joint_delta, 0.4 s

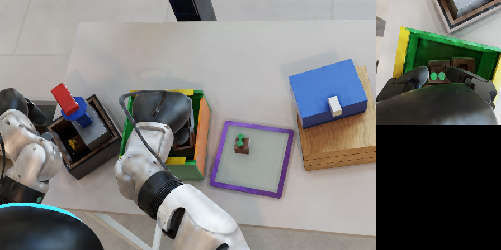R joints -59 16 52 53 -32 56 7, 338 81 52, -11 26 -96, 97 23 -5, 27, tips -20 70 129, -21 101 123, -51 43 53. L joints -31 32 -20 7 62 74 -40, 326 261 106, 15 -22 -96, 78 62 -2, 26, tips 20 64 126, 15 91 124, 47 33 51. Camera 1 -199 854, 40 25 -88, 12 -97 -23

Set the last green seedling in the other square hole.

R475434553331469615633507t500501500i500500500 L500500500500500500500506i500500500
